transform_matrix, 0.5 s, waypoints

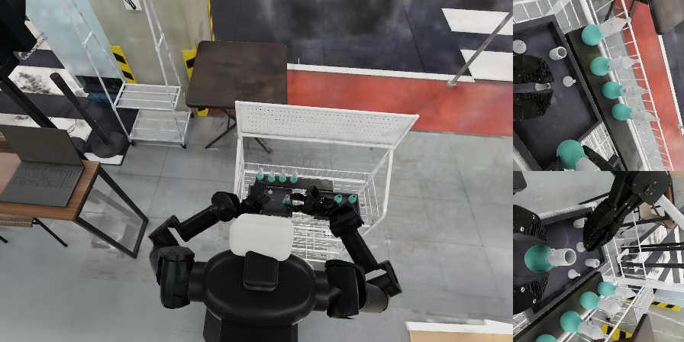R 450 -122 105, 35 73 -59, 90 -43 1, 37. L 471 -17 91, 60 -35 -72, -49 -87 1, 7. Camera -101 12 1335, 50 2 -87, 7 -100 2
right matrix: 0.245 0.905 0.349 0.450 0.534 -0.426 0.730 -0.122 0.809 0.007 -0.588 0.105; gripper: 0.037
left matrix: 0.632 -0.489 0.601 0.471 -0.345 -0.872 -0.346 -0.017 0.694 0.011 -0.720 0.091; gripper: 0.007

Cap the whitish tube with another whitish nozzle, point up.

right matrix: 0.244 0.905 0.349 0.450 0.533 -0.425 0.731 -0.122 0.810 0.008 -0.586 0.105; gripper: 0.000
left matrix: 0.434 -0.708 0.557 0.469 -0.409 -0.706 -0.579 -0.031 0.803 0.023 -0.596 0.200; gripper: 0.000
